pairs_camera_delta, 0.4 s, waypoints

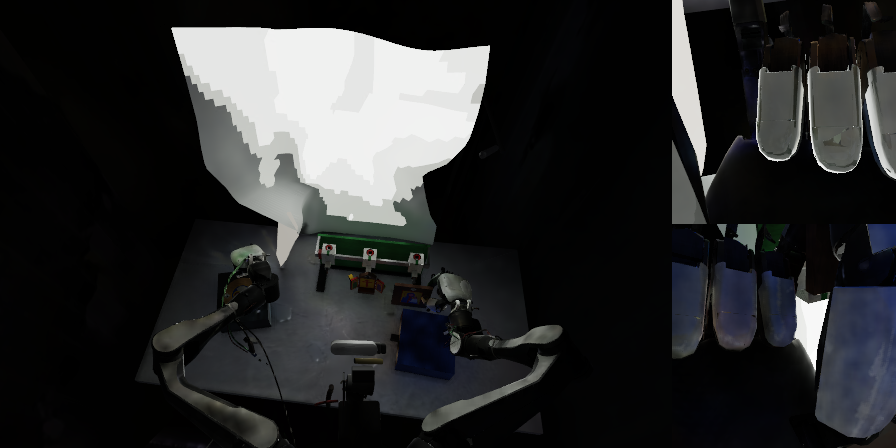R 274 212 1249, -79 -6 61, -37 84 -40, 10, tips 44 90 66, 46 54 72, 26 76 7, 41 75 -7, 54 72 -21. L -244 166 1299, 42 22 88, -60 -66 45, 40, tips 45 -103 69, 44 -38 72, 25 -71 7, 30 -78 -17, 50 -69 -22. Camera 1288, -2 -56 -83

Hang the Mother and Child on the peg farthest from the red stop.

R: position x=+3 y=-10 z=+2 rotation rx=+0.4 ry=-0.1 rz=+0.0 grip=-10 thumb thumb_x=+0 thumb_y=+0 thumb_z=+0 ring ring_x=+0 ring_y=+0 ring_z=+0 little little_x=+0 little_y=+0 little_z=+0 | L: position x=-3 y=+0 z=-1 rotation rx=+0.1 ry=-0.2 rz=+0.1 grip=+5 thumb thumb_x=+0 thumb_y=+0 thumb_z=+0 ring ring_x=+0 ring_y=+0 ring_z=+0 little little_x=+0 little_y=+0 little_z=+0
